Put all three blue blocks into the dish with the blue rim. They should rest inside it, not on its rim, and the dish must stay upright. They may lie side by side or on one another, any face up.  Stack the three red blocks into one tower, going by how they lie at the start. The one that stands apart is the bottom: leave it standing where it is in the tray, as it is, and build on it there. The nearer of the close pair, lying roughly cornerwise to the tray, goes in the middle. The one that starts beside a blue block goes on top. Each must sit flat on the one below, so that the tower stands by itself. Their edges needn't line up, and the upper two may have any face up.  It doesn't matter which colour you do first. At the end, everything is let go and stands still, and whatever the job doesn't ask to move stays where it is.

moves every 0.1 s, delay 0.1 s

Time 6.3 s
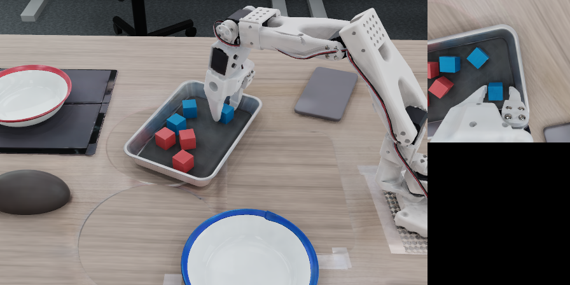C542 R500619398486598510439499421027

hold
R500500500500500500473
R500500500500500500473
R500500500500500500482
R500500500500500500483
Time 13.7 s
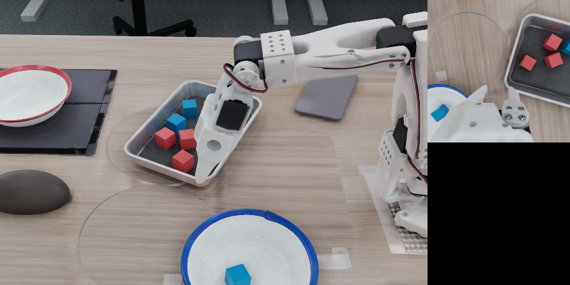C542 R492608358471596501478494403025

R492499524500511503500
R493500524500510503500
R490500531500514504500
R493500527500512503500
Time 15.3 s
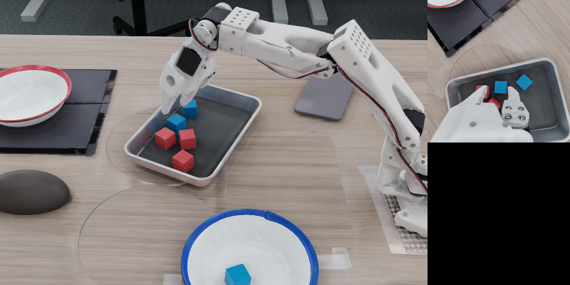C542 R482611391462591518438489423025

R502507503499501498500
R502505503
R502503503
R501499502
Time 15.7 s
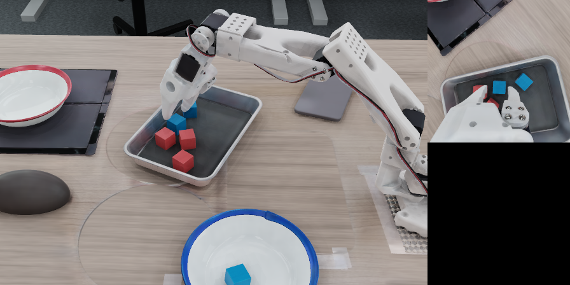C542 R483613391463592517438489423025

R501498503
R502499503
R502500502
R501500502
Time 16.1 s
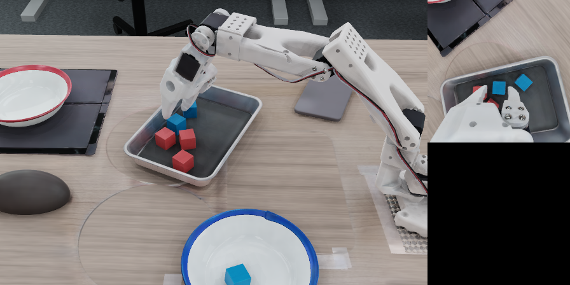C542 R483613391463591517437489423025

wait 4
R500500501
R499500502500501501500
R499504501
R499508500500499500500
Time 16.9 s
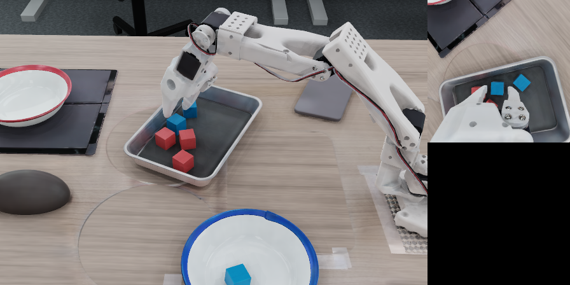C542 R483613392463591518436489424025

R500508499
R500509498
R500508498
R499507498
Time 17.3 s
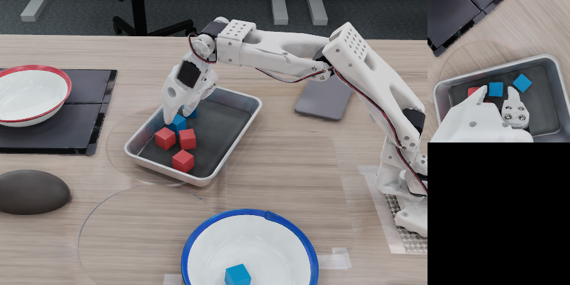C542 R483616392464592517436489424025

R499505498
R499502498
R499501498
hold
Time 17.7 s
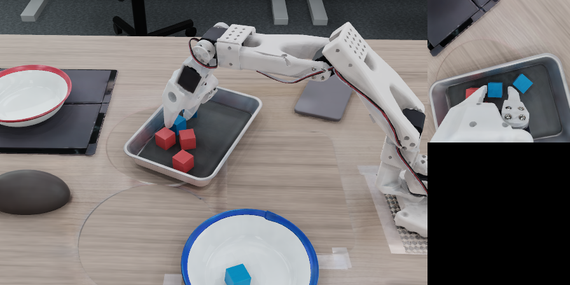C542 R483618392464591518436489424025

hold
R499500499500499500475
R499500499500499500475
R499499500500499500482
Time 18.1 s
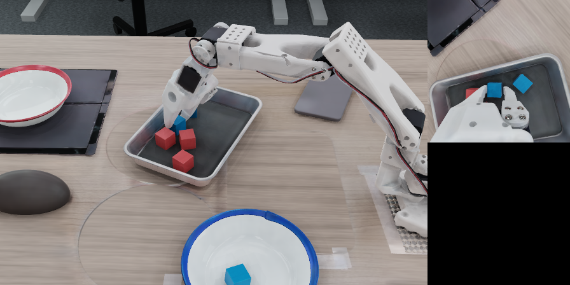C542 R483618392464591518436489424019

R500500499500499500482
R501501499500500500482
hold
hold
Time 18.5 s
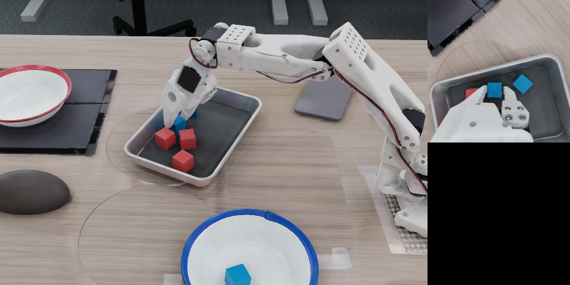C542 R483618392463591518436489424019

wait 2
R500489499
R501477499
R506476487500496500490
R509478476501493502490
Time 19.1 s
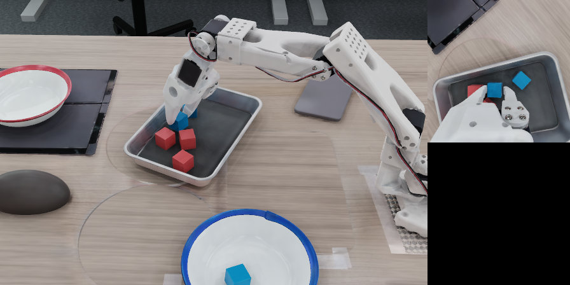C542 R484612390465592516437489423019

R509483474500492501490
R510488474500491501490
R512492470500490502490
R513493467500489502490
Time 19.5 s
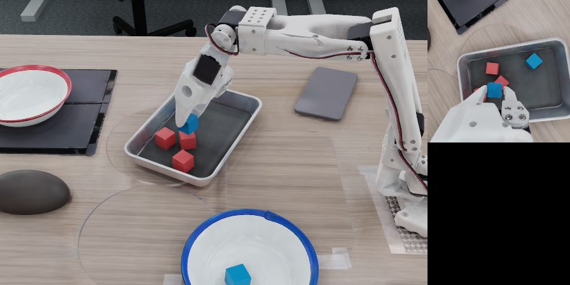C542 R488608379463592512445489417019

R507495481500493501490
R507497481500492501490
R512498472500489501490
R512497468500487502490
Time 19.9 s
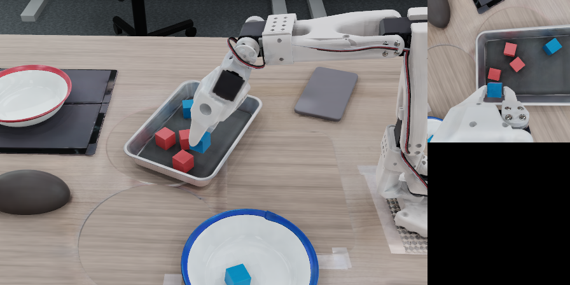C542 R492607369462592507456489411019

R512498469500486502490
R513499468500484502490
R510498475500488502490
R510499475500487502490
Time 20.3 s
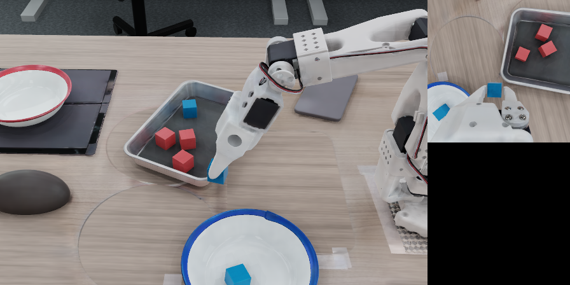C542 R497607356461592499475488404019

R512501470500484501490
R508500477500488501490
R508500477500488502490
R512501471500484502490
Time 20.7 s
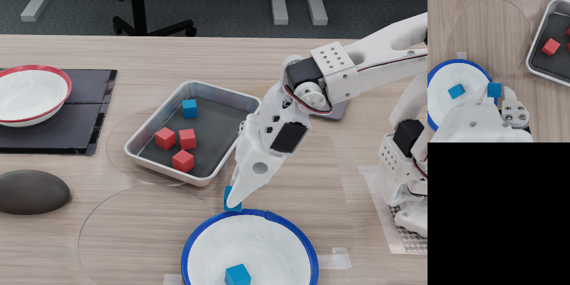C542 R501608345461592492493489401019

R508501480500488501490
R507501480500488501490
R510503474500485501490
R509502481500489501490
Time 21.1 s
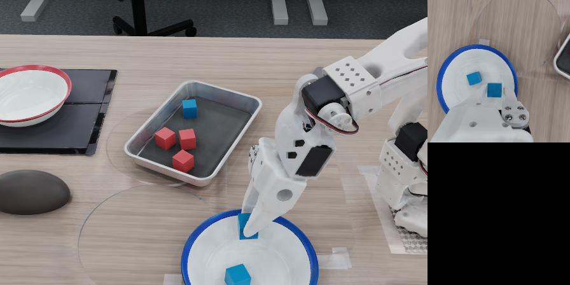C542 R505609334463592484515489402019

R507503485500491501490
R507504483500490501490
R507505483500490501490
R505504486500492501490
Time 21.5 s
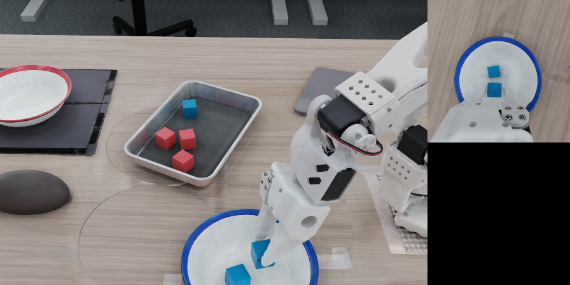C542 R508610328463591480526489404019

R503502492501495500490
R501505498
R500507500
R500508499
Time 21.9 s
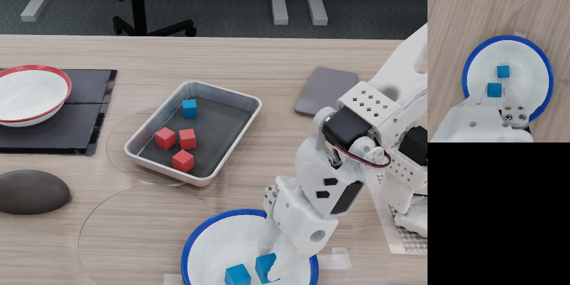C542 R508612325464591478531489406019

R500508500
R501508500
R501508500
R500505499
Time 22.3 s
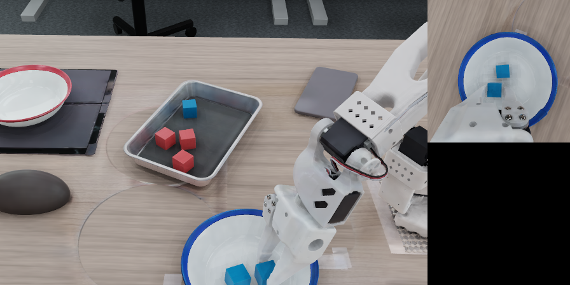C542 R508615325464591478532490406019

R500502500
hold
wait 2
R500501499500499500514
R500501499500499500512
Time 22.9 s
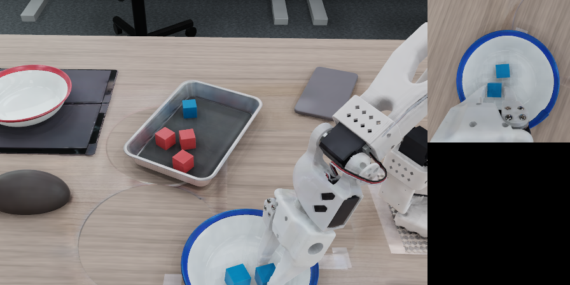C542 R509616325464591478532490406019

R500500500500500500509
hold
hold
hold
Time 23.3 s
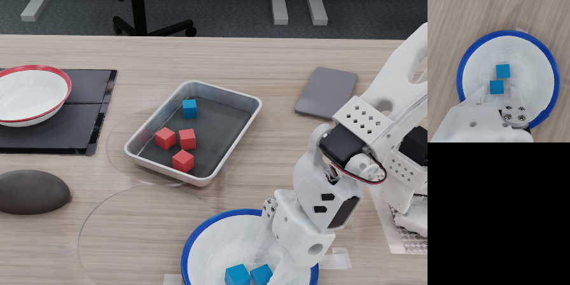C542 R509616325464591478532490406029

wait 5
R499491503
R497481506500502500500
R493482519501505501500
R487485530502508503500
R489490530502509501500
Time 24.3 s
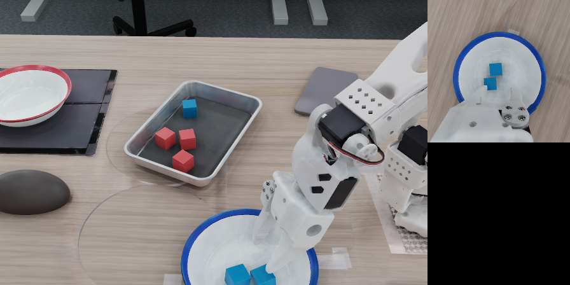C542 R508612330465592482530493405029

R489492530503508501500
R487493534504508502500
R487494535503509502500
R488496536504509501500
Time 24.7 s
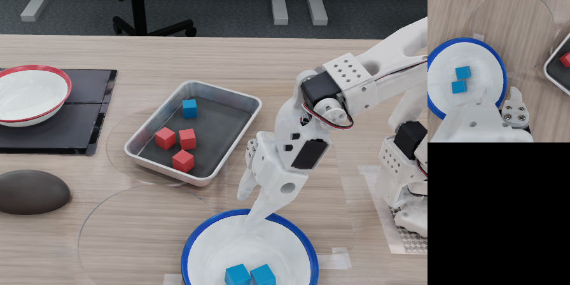C542 R503609345461592492518499402029

R488497537504509500500
R489498536504508500500
R489499536504507500500
R489499536504506499500
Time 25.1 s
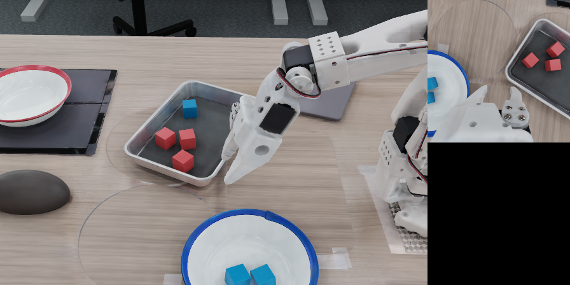C542 R498608360459591502509506401029

R489499536504506499500
R490500536504505498500
R490501536504504498500
R490501536504503498500
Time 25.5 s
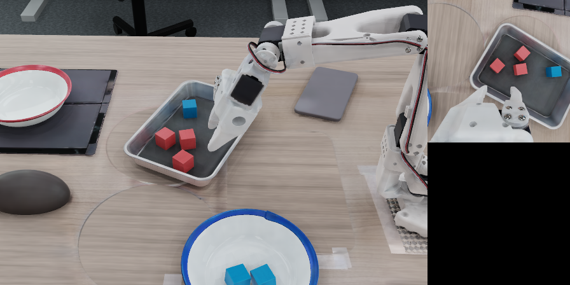C542 R494608372461591509504512401029

R490502537504502498500
R491503537504502498500
R492503534504501497500
R495502522
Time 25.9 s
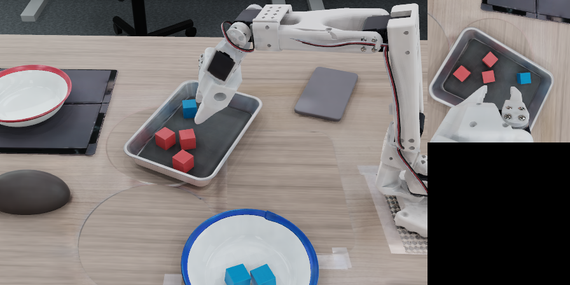C542 R490608387463592516504519402029

R496502518502501499500
R496503519502500498500
R497503519
R498503515501500498500
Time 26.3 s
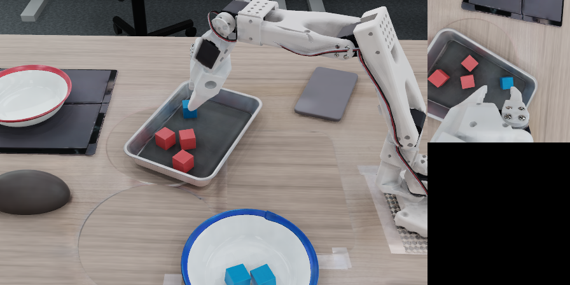C542 R488609394465592519505522403029

R499503513
R499502511
R499501509501500499500
R501500506
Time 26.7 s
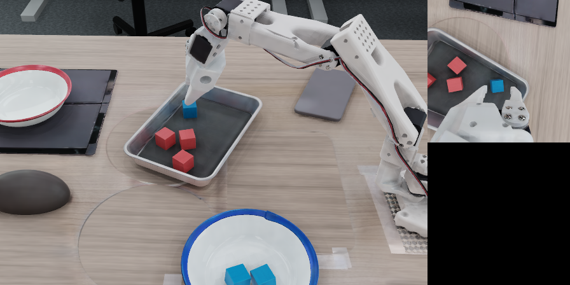C542 R486610399466592520506523403029

R502503504
R502506503
R502507502499501499500
R502505502
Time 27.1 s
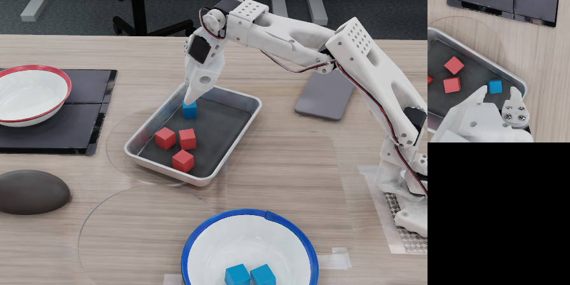C542 R487611399467592520507523403029

R501502503
R501500503
R501500503
R501500503
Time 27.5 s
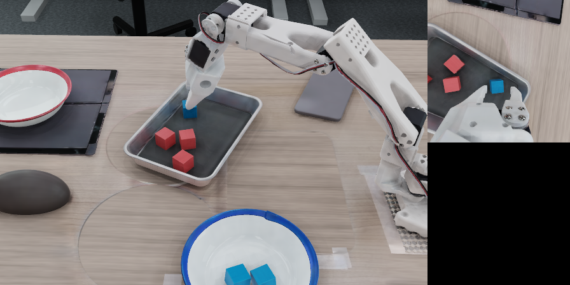C542 R487613399468593519508522403029

R501500503
R500499502
hold
hold
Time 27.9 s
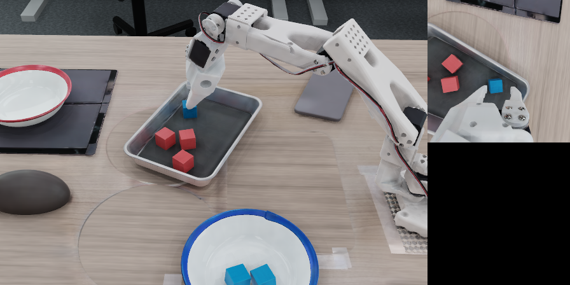C542 R487613400468593519507523403029

hold
hold
hold
hold
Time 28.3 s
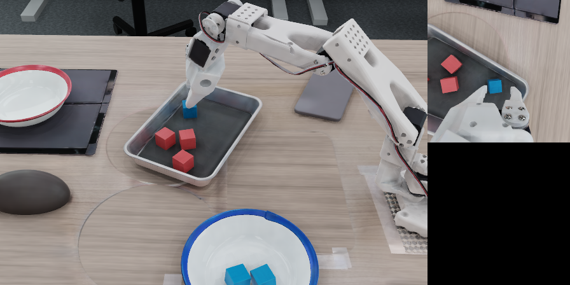C542 R487613400468593520507523403029

R501505500
R500508500
R500508500
R500507500500500500500
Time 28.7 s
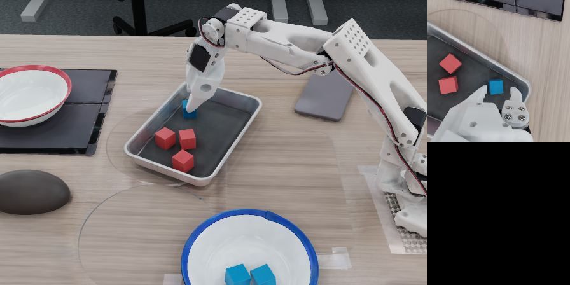C542 R487615400468593519507523403029

R501508499
R500507500
R500507500
R499504500
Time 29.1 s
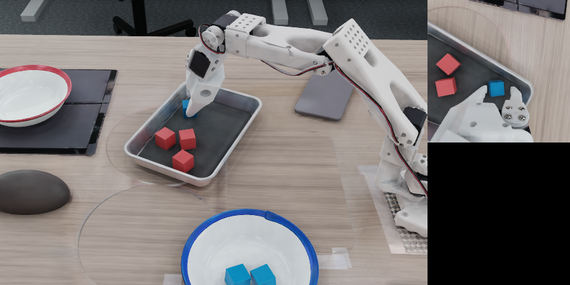C542 R487617400468592520506523403029

R500502500
hold
hold
hold
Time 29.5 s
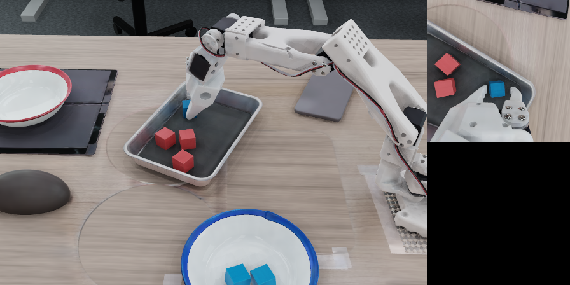C542 R487618400468593520507523403029

R500501499500500500470
R500501500500501500470
R500500500500500500481
R500500500500500500481
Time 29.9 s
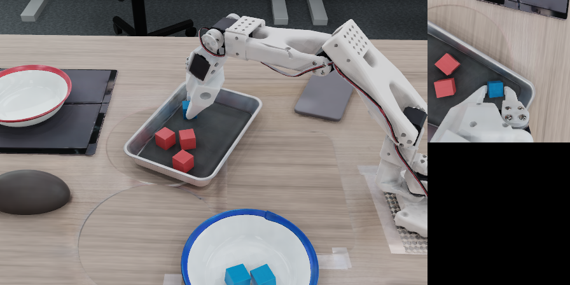C542 R487618400468593520507523403020

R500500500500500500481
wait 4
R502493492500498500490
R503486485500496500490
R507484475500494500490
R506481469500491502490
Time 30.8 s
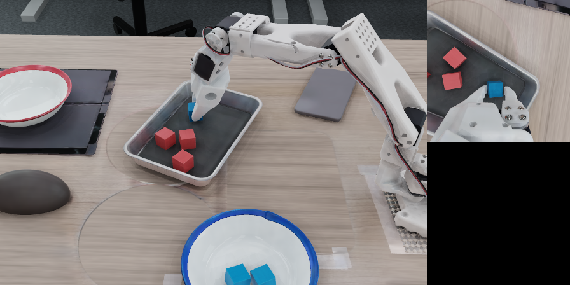C542 R489616397470594518509521403020

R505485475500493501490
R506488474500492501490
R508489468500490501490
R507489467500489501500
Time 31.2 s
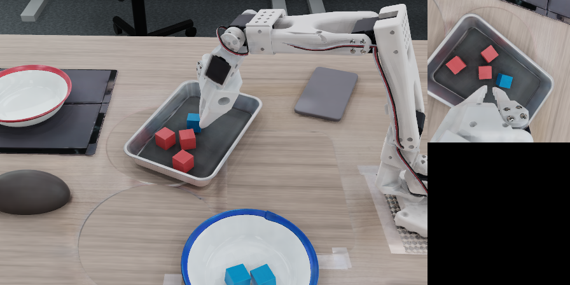C542 R492611386468594514520521404002

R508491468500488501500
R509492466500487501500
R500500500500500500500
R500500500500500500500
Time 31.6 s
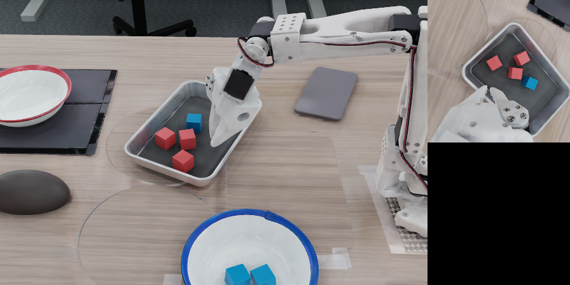C542 R494608374466594509533521408000

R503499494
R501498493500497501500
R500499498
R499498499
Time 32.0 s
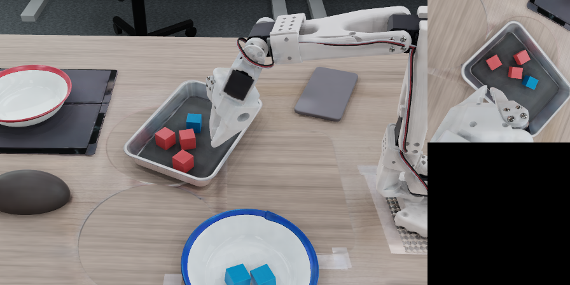C542 R495609374467594509533520408000

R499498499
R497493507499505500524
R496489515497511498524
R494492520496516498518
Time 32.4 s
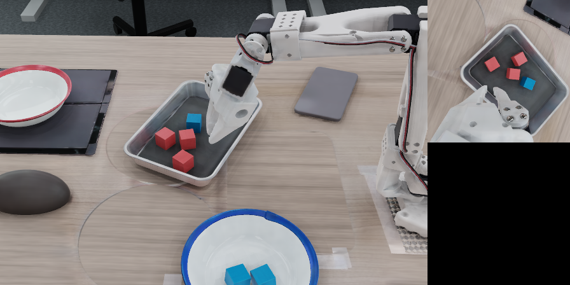C542 R494606375465593509529520407012

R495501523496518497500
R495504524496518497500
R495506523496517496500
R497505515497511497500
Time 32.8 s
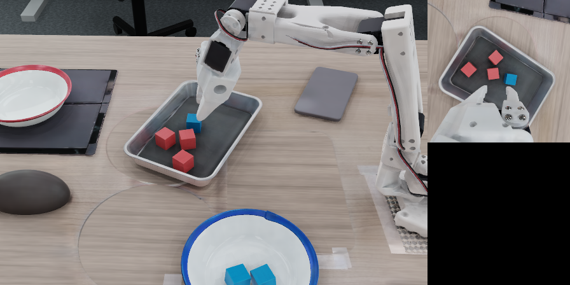C542 R491606384470595512506515401023

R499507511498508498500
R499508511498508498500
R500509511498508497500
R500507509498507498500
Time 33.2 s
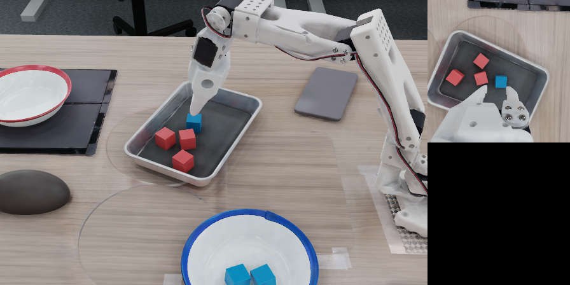C542 R489608389473595513495512401023

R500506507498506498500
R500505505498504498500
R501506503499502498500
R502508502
